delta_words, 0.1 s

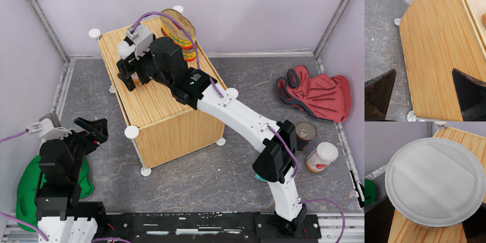R -170 612 547, -76 20 62, 63 0 78, 84. L -290 707 395, -4 20 98, 82 -56 14, 84. Camera 961, -3 86 50, 100 3 0

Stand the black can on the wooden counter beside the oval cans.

R right 8 up 13 near 6 tipleft 1 open 1 L right 0 tipaway 0
